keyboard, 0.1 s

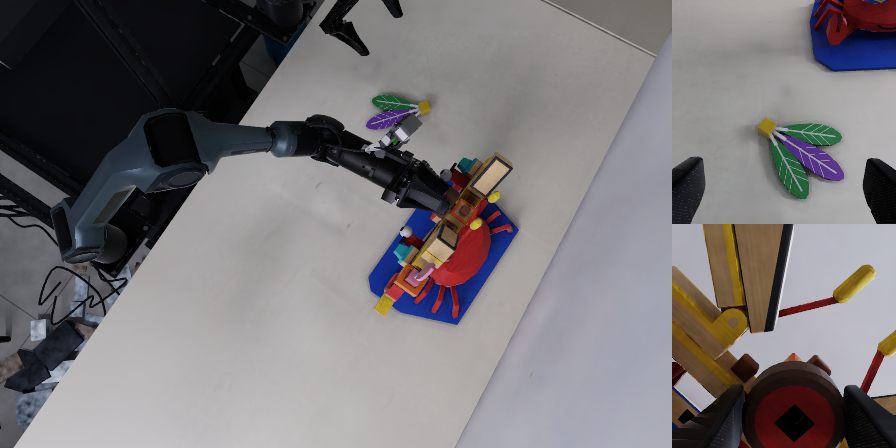R 171 745 204, 86 -8 -50, -39 -73 -56, 51. L 75 761 517, 60 64 -48, -63 2 -78, 91. Camera 964, 0 98 21, 100 0 0

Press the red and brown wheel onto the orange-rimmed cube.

R> d2 s4 x41
